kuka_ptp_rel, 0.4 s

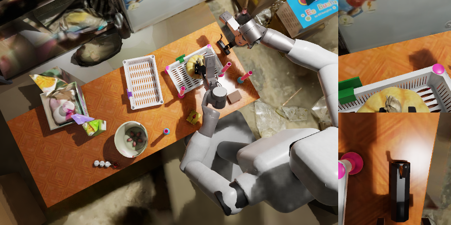R joints 66 29 -73 -65 125 61 -60, 543 -177 86, 17 2 -99, 14 -99 0, 43. L joints -22 12 48 -98 -49 41 46, 526 9 124, 79 -20 -57, -25 -97 0, 25. Camera 280 312 1258, 8 -4 -100, -46 -89 0

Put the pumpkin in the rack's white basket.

R: GRIP(44.4)
L: PTP_REL {A1 -0.07, A2 -0.04, A3 -0.06, A4 0.07, A5 -0.01, A6 0.07, A7 -0.06}
L: GRIP(23.8)
